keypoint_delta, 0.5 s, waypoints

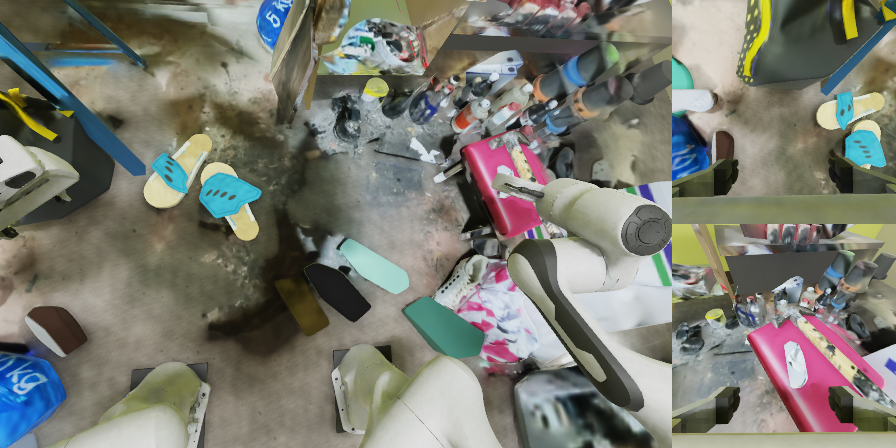R 554 522 230, 19 82 54, 97 -7 -24, 76. L -408 569 126, 0 100 -1, 70 1 72, 78. Camera 851, 20 95 23, 98 -21 0

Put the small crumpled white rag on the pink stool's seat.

R397480481463534406475541416 L500500500500500500500500500
